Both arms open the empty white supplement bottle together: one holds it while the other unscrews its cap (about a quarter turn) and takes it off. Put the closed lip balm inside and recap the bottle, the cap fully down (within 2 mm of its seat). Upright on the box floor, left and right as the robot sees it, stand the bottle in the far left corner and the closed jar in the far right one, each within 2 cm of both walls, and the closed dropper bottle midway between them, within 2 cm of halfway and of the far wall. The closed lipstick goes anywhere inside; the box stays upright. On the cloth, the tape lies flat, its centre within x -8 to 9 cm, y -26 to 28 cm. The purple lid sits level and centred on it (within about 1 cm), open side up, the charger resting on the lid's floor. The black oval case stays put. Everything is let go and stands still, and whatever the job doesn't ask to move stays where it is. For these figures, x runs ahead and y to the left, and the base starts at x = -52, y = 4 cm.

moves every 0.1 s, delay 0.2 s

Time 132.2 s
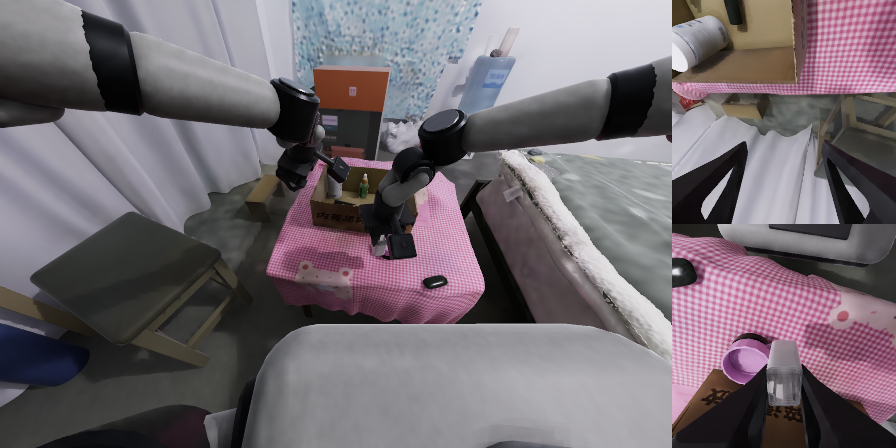C546 R532592323501600500400501493025e595502280 L479571357475590537467528410068e442495273

R518486518501510500490
R514489513501508500490
R509496509500506500490
R506502507500505500490
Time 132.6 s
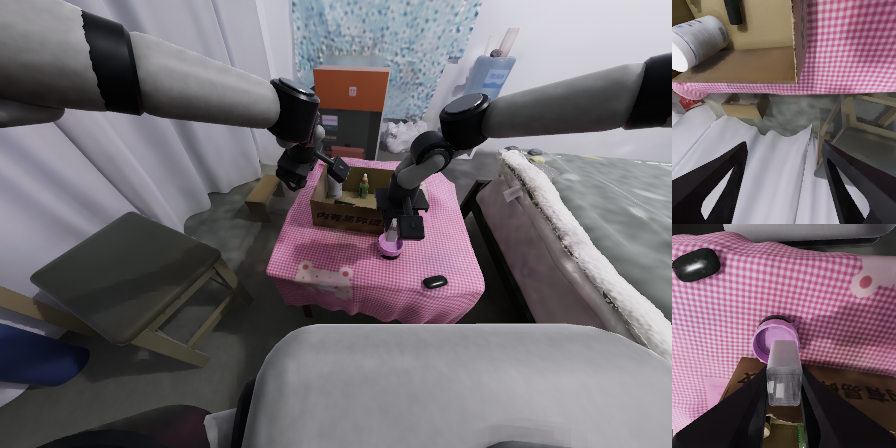C546 R539588329501600500400501506025e597501278 L479571357475590537467528410068e442495273

R505505506500505500490
R504506504500504500490
R503503503500503500490
R501504501
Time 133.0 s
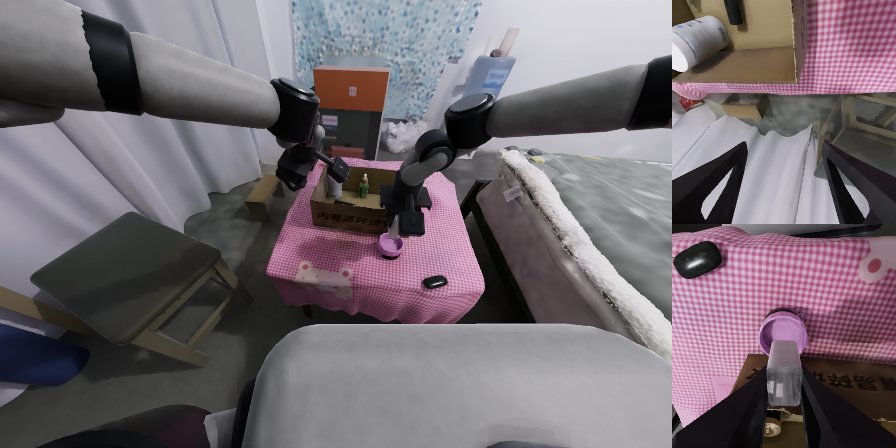C546 R541589331501600500401501512025e597501278 L479571357475590537467528410068e442495273

R501506501
R500507500
R500506500
R499503501
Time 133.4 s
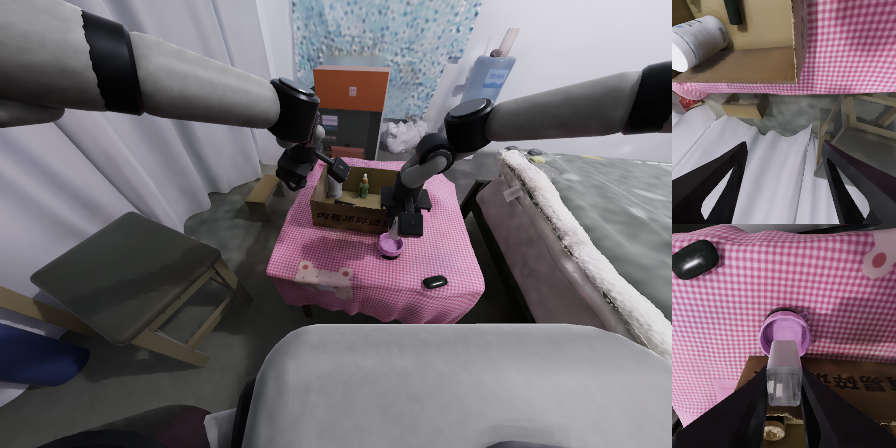C546 R541592331501600500401501513025e597502278 L479571357475590537467528410068e442495273

hold
hold
hold
hold
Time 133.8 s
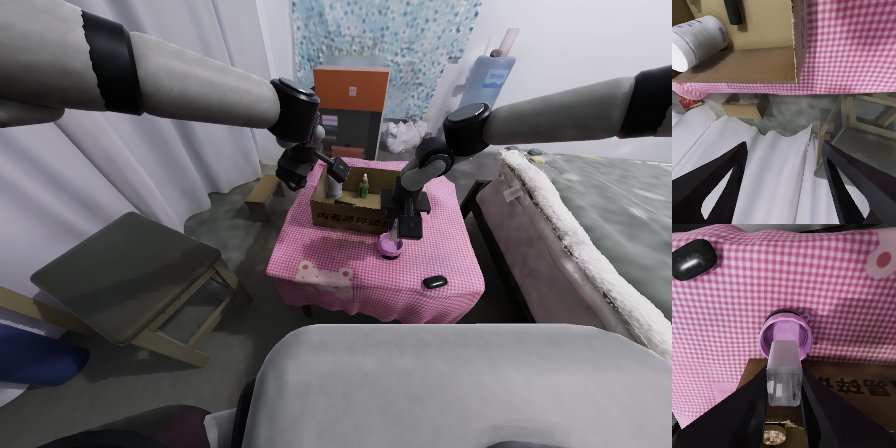C546 R541592332501600500401501513025e597503279 L479571357475590537467528410068e442495273

R499506501
R499513500
R499521499
R499524499
R499519499
R499513499
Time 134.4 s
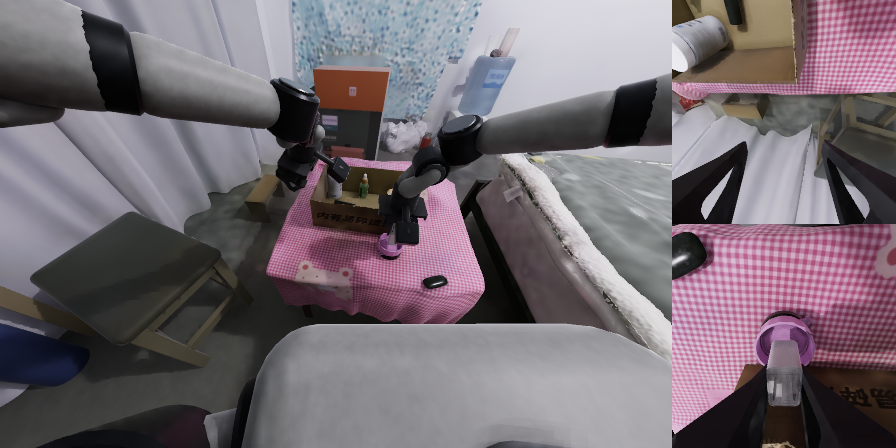C546 R541599332501600500401501513025e597506281 L479571357475590537467528410068e442495273

R499507501
R500505501
R500503500500500500514
R500501499500500500514
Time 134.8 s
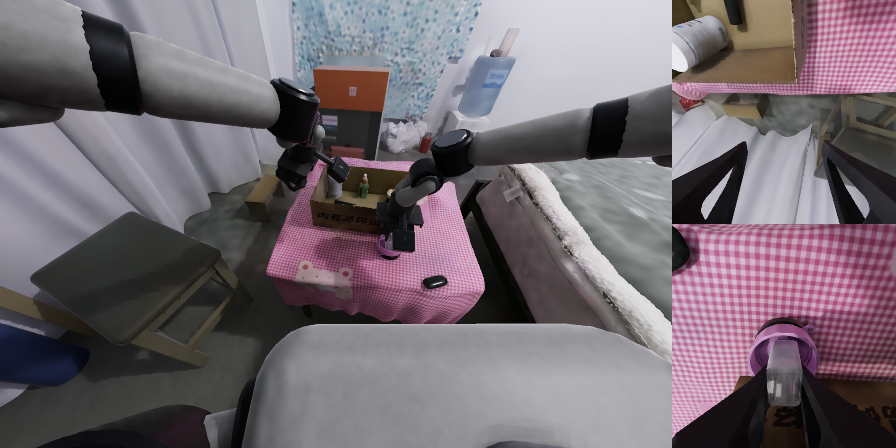C546 R541603332500600500401500513025e597508282 L479571357475590537467528410068e442495273

R500500500500500500513
hold
hold
hold
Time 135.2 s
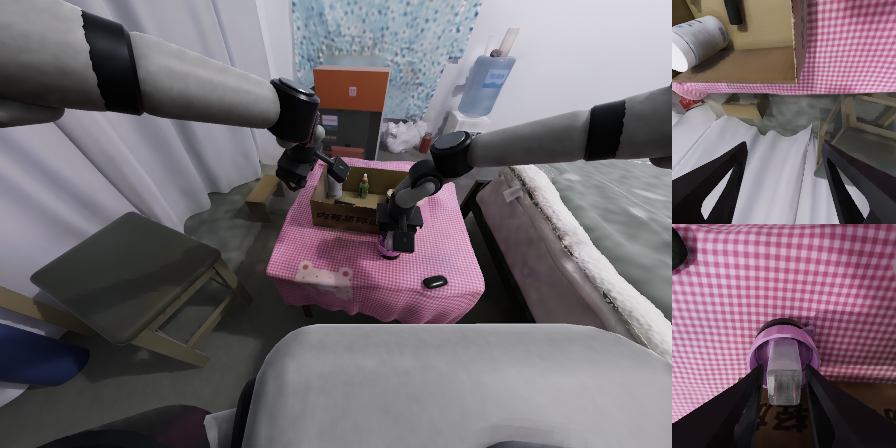C546 R541604332500600500401500513038e597508282 L479571357475590537467528410068e442495273

hold
R500492499
R500484499
R501471500
R502463498
R507458494501500500511
R515459489500500500511
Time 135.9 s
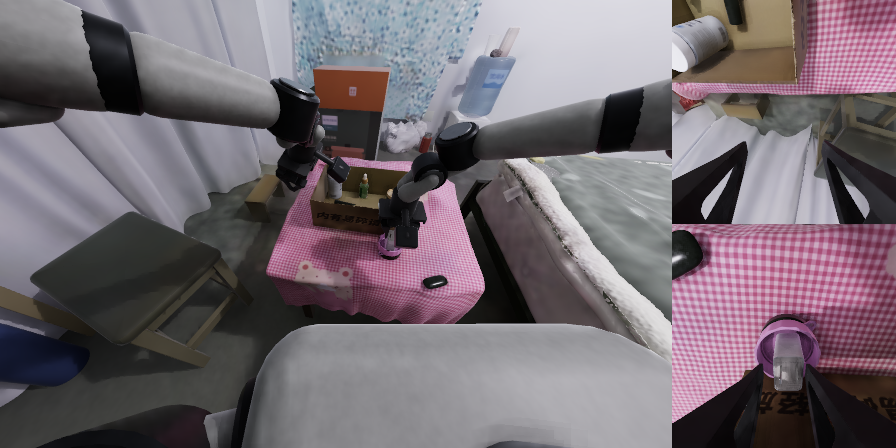C546 R542596332501600500401501514038e598504279 L479571357475590537467528410068e442495273

R524463485500501500518
R527465484501501500513
R523471484500500500508
R519478486
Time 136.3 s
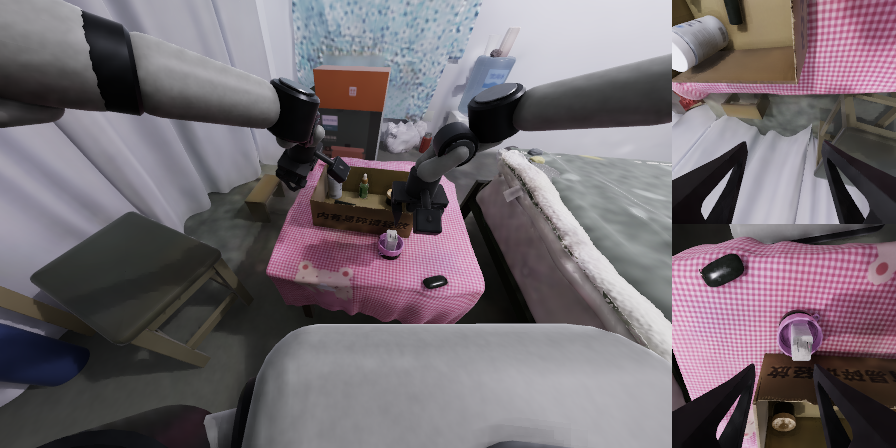C546 R549582327500600501401500514058e601498269 L479571357475590537467528410068e442495273

R510488491
R504494496
R500498497
R500498497
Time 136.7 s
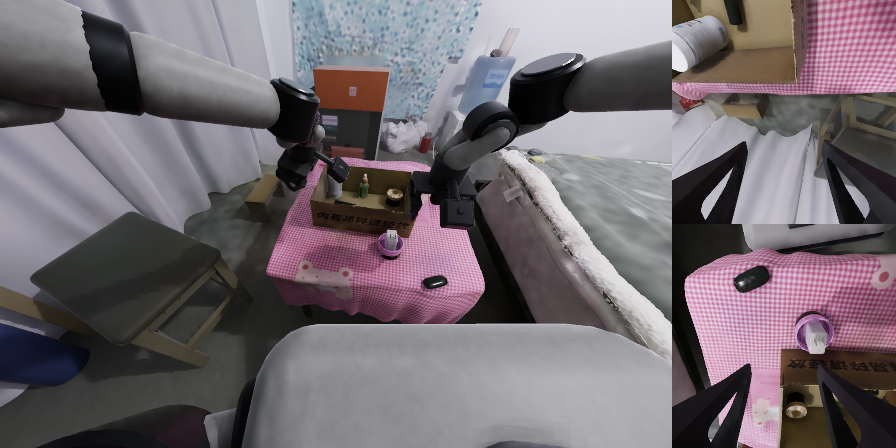C546 R553577324501600501401500514059e603495262 L479571357475590537467528410068e442495273

R500498497
R500498497
R500499499
R500499499
hold
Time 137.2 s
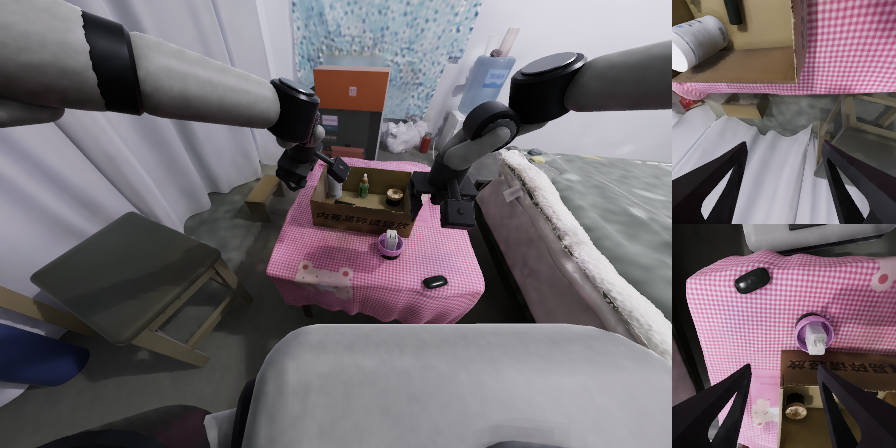C546 R553576323501600500401501514059e603495262 L479571357475590537467528410068e442495273

hold
hold
hold
hold
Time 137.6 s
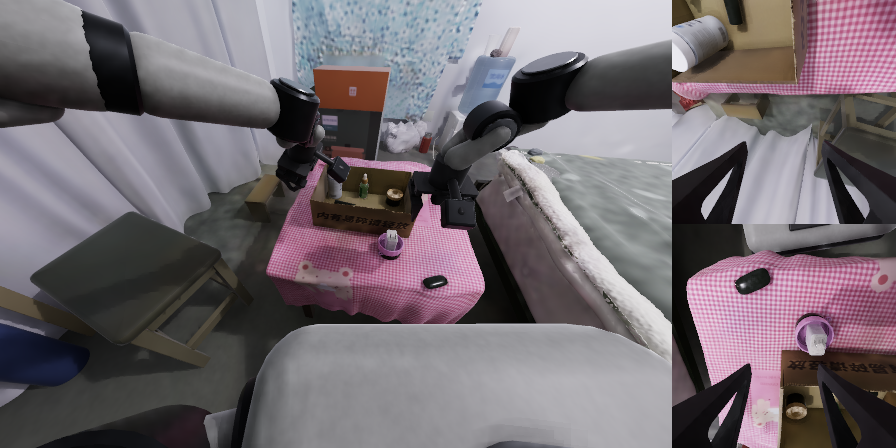C546 R553576323501600500401501514059e603495262 L479571357475590537467528410068e442495273

hold
hold
hold
hold
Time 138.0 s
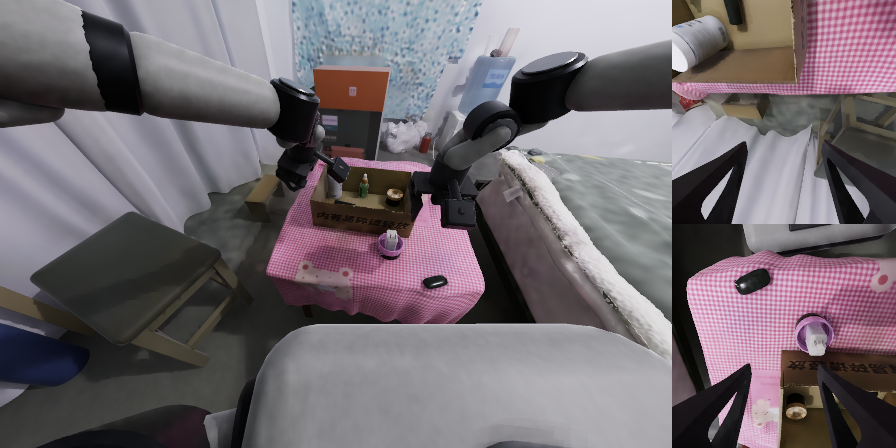C546 R553576323501600500401501514059e603495262 L479571357475590537467528410068e442495273

hold
hold
hold
hold
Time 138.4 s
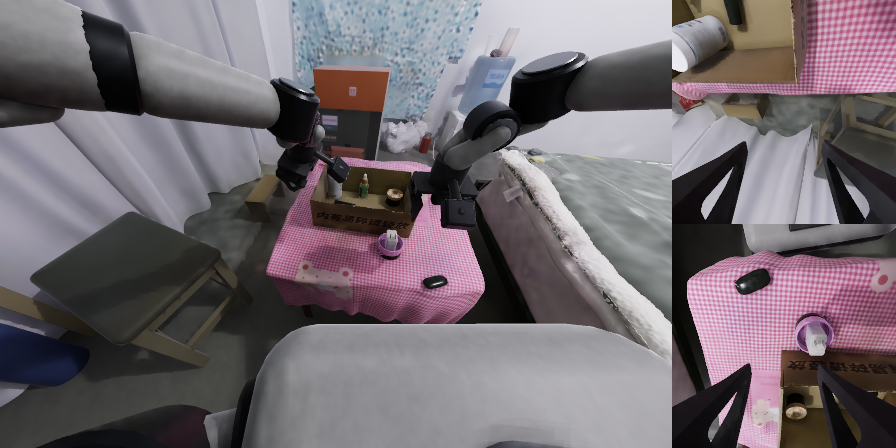C546 R553576323501600500401501514059e603495262 L479571357475590537467528410068e442495273

done
